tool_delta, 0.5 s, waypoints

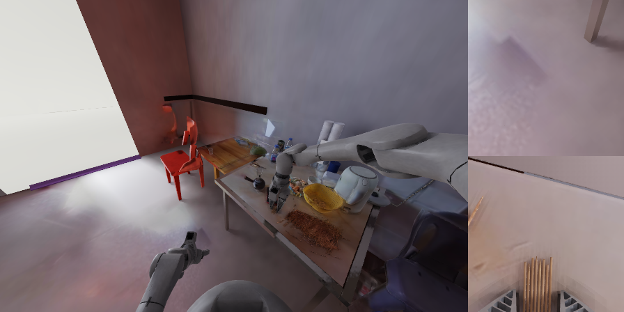R 234 646 516, 0 100 0, -79 0 62, 27. L -210 848 388, -1 87 50, 100 2 -1, 119. Base. Camera 661, 0 50 87, 100 0 0

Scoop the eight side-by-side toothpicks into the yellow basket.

R501499502500500501485 L500500500 B500500499
